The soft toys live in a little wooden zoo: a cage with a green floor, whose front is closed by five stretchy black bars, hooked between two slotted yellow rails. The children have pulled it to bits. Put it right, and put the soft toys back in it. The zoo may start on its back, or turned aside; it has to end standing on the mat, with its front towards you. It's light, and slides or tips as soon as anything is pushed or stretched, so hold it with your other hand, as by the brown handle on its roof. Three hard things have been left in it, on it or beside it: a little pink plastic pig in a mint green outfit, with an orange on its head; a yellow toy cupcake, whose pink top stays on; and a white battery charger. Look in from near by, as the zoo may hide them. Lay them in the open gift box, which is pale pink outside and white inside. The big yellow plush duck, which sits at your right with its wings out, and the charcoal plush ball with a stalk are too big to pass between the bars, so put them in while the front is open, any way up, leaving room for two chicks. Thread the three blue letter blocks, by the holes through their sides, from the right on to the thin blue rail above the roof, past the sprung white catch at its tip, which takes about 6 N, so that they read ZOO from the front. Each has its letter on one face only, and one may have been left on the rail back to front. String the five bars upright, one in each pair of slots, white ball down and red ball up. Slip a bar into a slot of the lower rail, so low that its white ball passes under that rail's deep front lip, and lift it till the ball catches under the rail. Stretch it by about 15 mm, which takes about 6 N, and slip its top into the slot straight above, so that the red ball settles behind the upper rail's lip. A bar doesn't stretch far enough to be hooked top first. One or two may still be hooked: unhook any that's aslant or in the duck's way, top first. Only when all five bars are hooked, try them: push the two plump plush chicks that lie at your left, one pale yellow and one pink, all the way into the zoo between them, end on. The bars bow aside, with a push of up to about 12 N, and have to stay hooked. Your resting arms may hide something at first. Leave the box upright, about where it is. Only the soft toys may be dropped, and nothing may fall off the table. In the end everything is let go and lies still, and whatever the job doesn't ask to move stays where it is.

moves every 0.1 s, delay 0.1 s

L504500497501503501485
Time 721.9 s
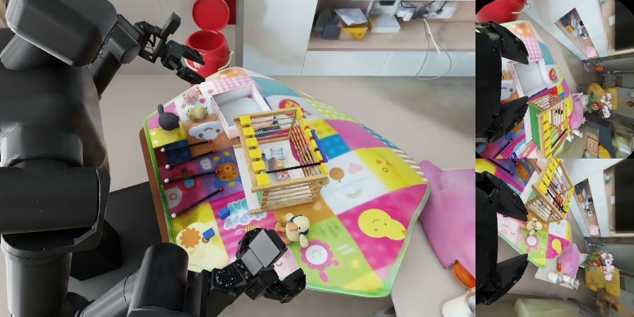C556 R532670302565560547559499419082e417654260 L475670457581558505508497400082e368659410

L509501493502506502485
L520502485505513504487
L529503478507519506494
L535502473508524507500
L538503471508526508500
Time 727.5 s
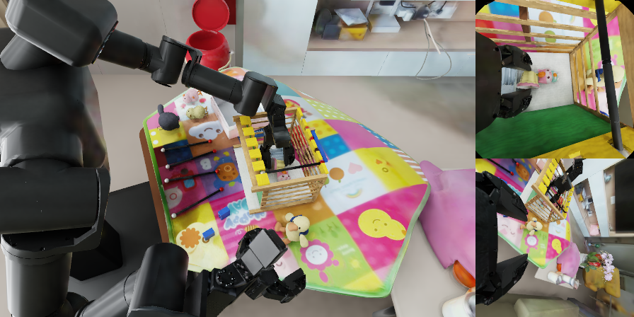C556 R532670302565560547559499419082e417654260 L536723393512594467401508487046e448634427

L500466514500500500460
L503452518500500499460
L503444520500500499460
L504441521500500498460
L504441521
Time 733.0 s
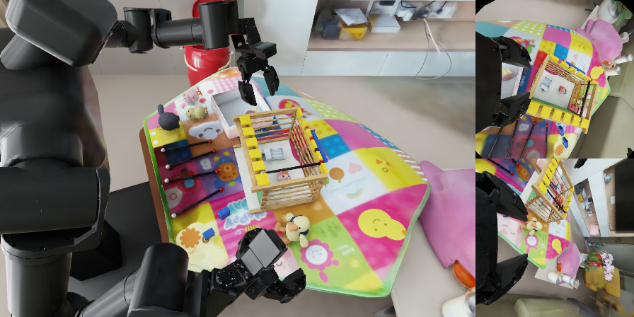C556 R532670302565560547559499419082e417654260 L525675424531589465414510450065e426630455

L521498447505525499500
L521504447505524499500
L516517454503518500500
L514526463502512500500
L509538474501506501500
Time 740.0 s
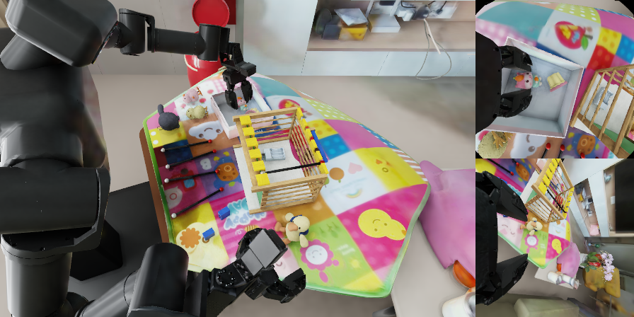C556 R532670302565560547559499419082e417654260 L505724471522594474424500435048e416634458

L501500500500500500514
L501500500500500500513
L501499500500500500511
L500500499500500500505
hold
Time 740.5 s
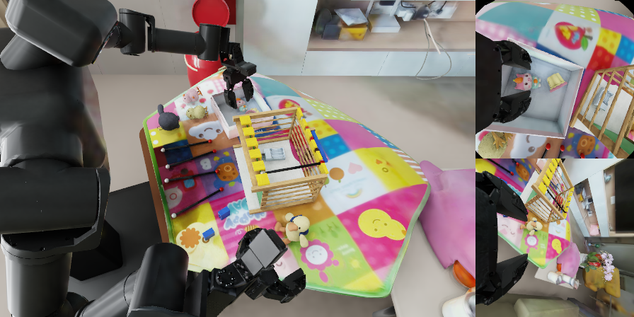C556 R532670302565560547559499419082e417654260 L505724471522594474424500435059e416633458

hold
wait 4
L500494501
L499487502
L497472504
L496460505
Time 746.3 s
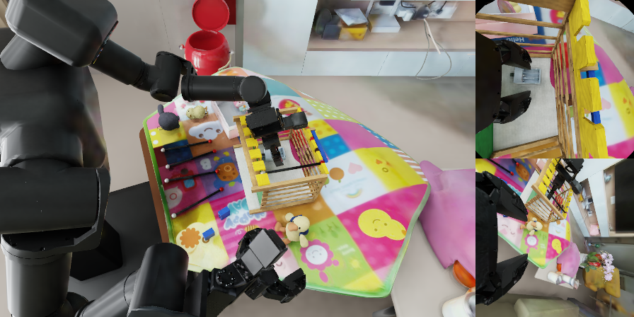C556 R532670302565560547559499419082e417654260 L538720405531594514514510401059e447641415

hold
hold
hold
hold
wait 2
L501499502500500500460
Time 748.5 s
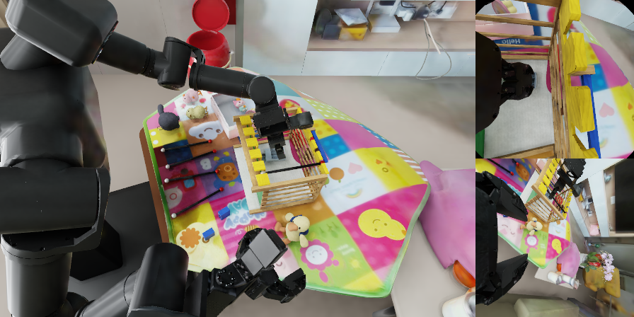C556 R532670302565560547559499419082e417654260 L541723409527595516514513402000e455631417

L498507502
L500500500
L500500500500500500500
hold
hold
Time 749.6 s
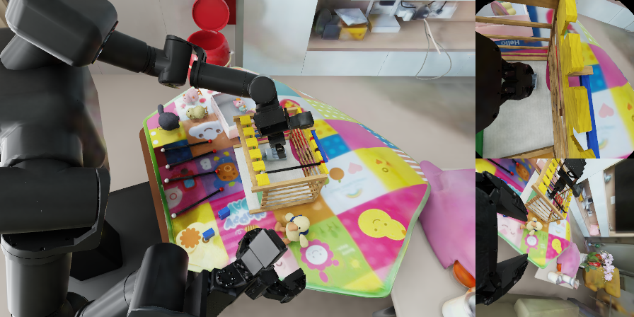C556 R532670302565560547559499419082e417654260 L542722409527595517514513402000e455630417

L499495498500500501540
L497498496500500500540
L497500496499500500540
L498501499499500500536e500498505
L500499501500500500524e501496504
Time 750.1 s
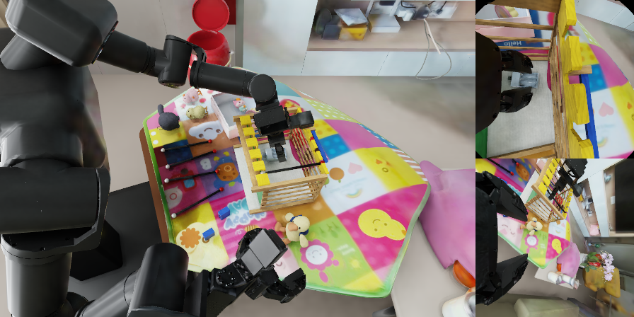C556 R532670302565560547559499419082e417654260 L540721408526595515515512402047e455630418

L501498503502501500514
L502498501500500500506
hold
hold
L501499499
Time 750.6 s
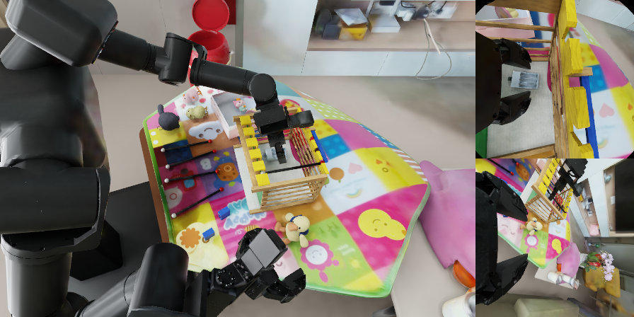C556 R532670302565560547559499419082e417654260 L540721409526595516514513402061e455629418

L501499499
hold
L501502499
L500504499
L500505500
L500506500
L500506500
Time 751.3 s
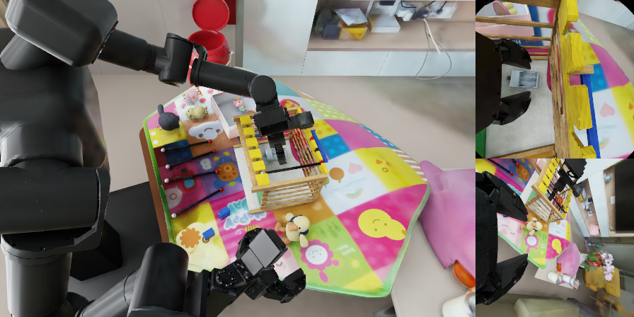C556 R532670302565560547559499419082e417654260 L541723409526595516514512402061e456629418

L500505500
L500504501
L500505501
L500506500
L500505500
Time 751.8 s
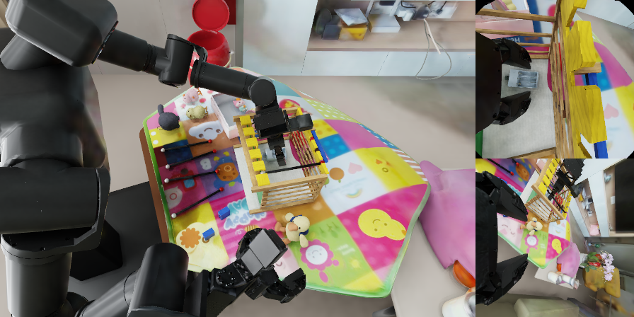C556 R532670302565560547559499419082e417654260 L541725409526595516514512402061e456629417

L500503500e502496502
Le502496503
L501500505
L500500504
hold
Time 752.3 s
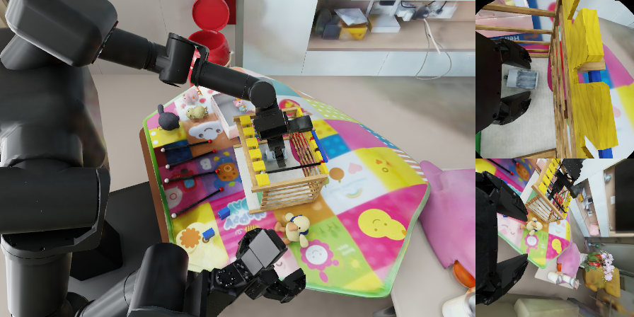C556 R532670302565560547559499419082e417654260 L541726408526595516514513402061e457628416

hold
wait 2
L500500501501500500460
L500500501501500500460
L500500500500500500460
L500501499500500500460
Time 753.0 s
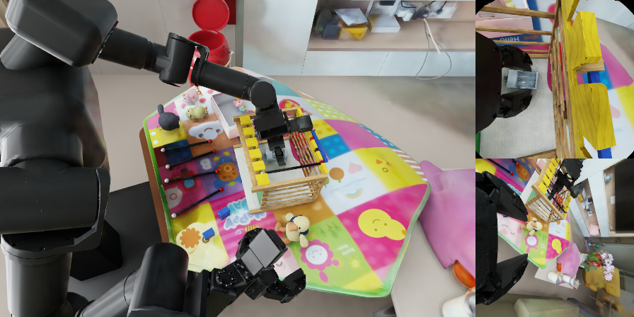C556 R532670302565560547559499419082e417654260 L541726409526595516514513402049e457628417

L500501499500500500460
L500500500500500500460
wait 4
L500495499
L500490499
L500482499500500498490
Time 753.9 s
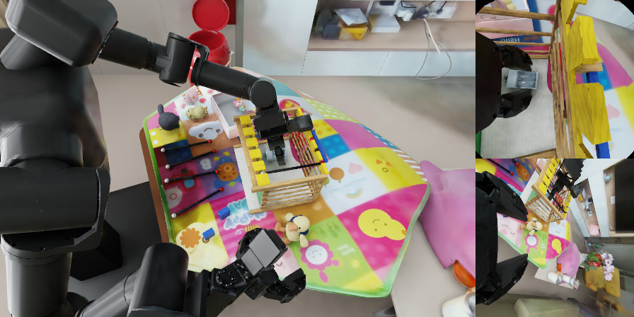C556 R532670302565560547559499419082e417654260 L541724409526595517514513402049e455629419

L500477498500501495490
L500470495499501490490
L499465493499501487490
L497459493498501487490
L497454495498500488490
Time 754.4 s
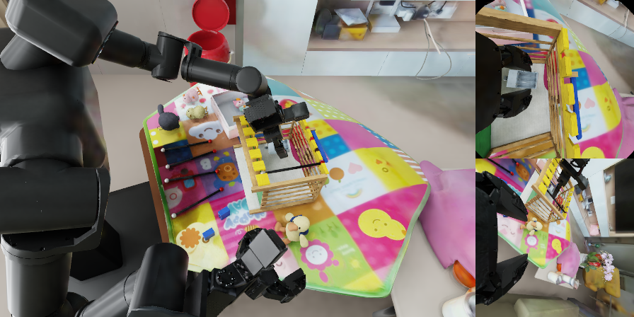C556 R532670302565560547559499419082e417654260 L541707407542589516515511402049e445635431

L497449499497499489490
L496447500495499490490
L496446502495499490490
L497445502496499491490
L495450507497499492490
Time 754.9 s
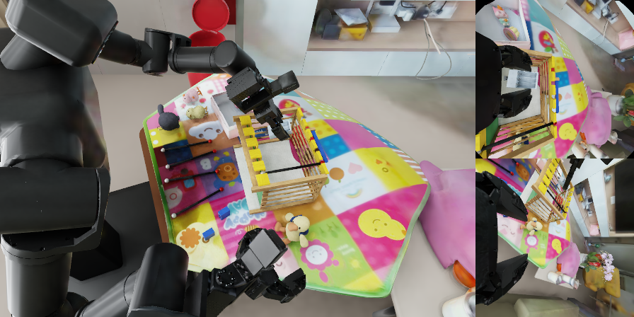C556 R532670302565560547559499419082e417654260 L539680407557581512518502402049e435638441

L494454512497498492490
L489471529498495495490
L486485540500494497490
L482497554502492499490
L480502557502492500490
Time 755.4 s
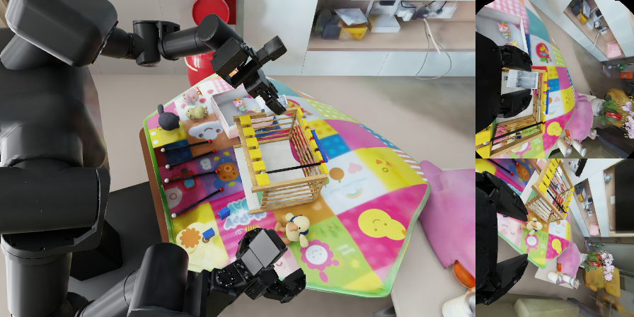C556 R532670302565560547559499419082e417654260 L533666422563576515525499403049e426636450

L480506558501492501490
L479508556501492502490
L477515549500492504490
L475522542499493506490
L472533531498494509490
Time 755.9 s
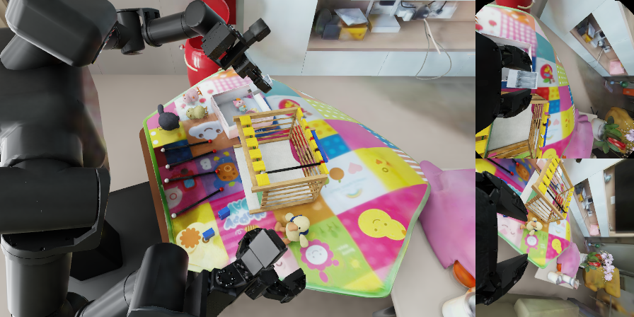C556 R532670302565560547559499419082e417654260 L521672449556579524538501408049e413633459

L469540524497494512490
L467548515495495514490
L466552512495495515490
L468549508495495514490
L472543507495496513490
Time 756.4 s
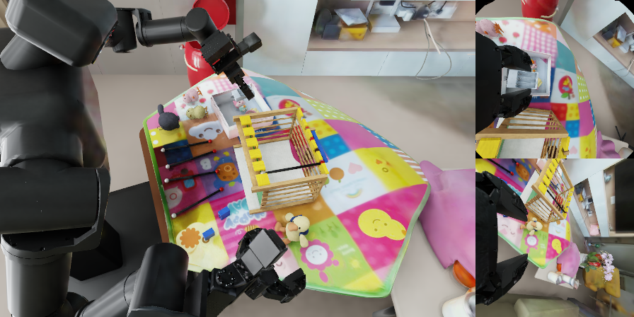C556 R532670302565560547559499419082e417654260 L505695457534592522546504411049e408633460

L481530504497497509490
L489518502498498505490
L496508500e500497502
L498504500e500496503
hold
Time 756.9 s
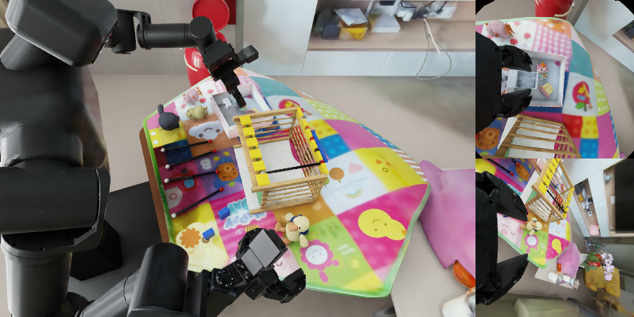C556 R532670302565560547559499419082e417654260 L500704458525595519549505413049e408634460

hold
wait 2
L501506499
L500513499
L499520499
L498525499
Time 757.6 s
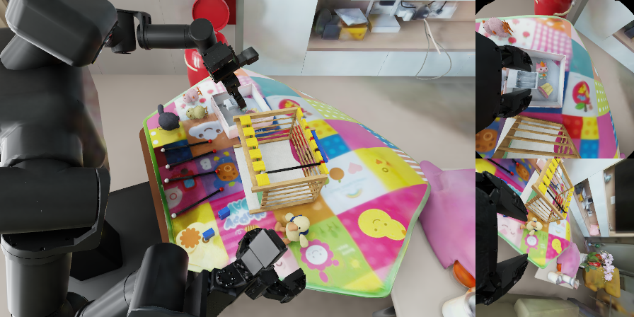C556 R532670302565560547559499419082e417654260 L500708458525595519548505413049e408634460

L497524498
L496523498
L497521498
L497520498
L498518499
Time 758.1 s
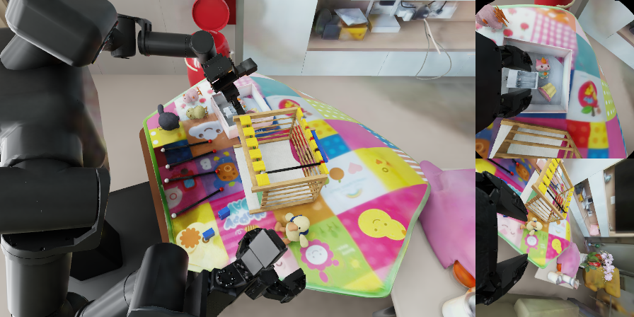C556 R532670302565560547559499419082e417654260 L500718458525595519548505413049e408637457

L498517499
L498515499
L498514499
L498509499
L499504499
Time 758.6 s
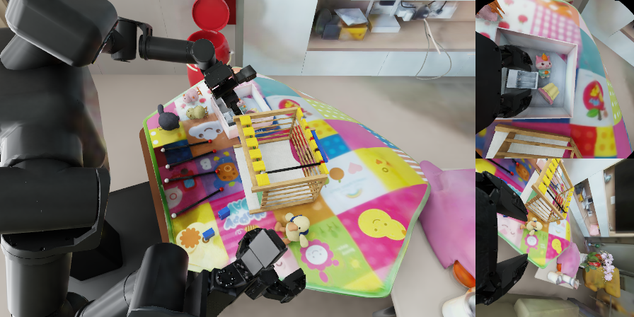C556 R532670302565560547559499419082e417654260 L499724458525595519548505413049e408639456

hold
hold
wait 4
R499501500501499503460 L499500500500500500514
R498502501501498506460 L499500500500500500513
R497503501502497513460 L500500500500500500511
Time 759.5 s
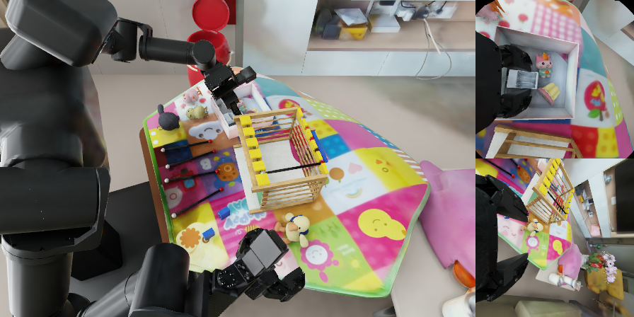C556 R531671302562562548560503420068e422653258 L499725457525595519548505413056e408639456

R495504502504495519467 L500500501500500500505
R500500500503496514484 L499494500
R502500499501498509493 L499488500
R501502497500500509500e524468461 L499473500
R501501495500500510500e525468466 L498462500
